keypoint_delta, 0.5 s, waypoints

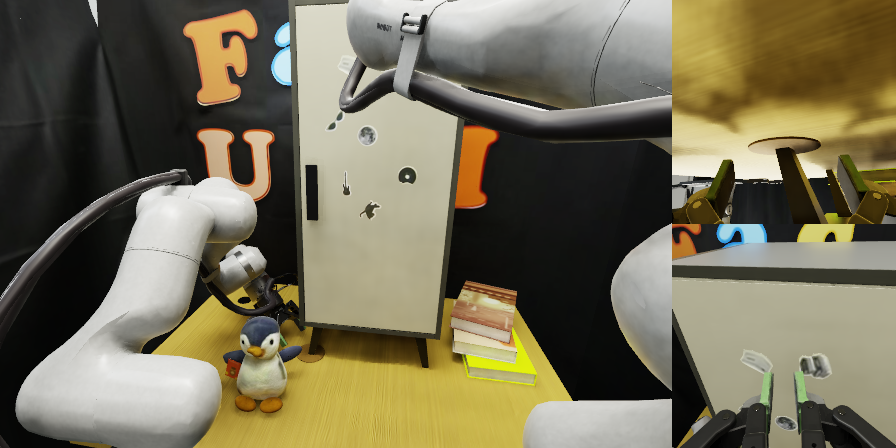R 83 -163 742, -9 18 98, 100 -1 10, 23. L -129 673 929, 59 72 -36, 52 0 86, 91. Camera 704, 0 30 95, 100 0 0

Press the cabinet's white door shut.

R511520459433500494569498507 L473471518501500502496499494
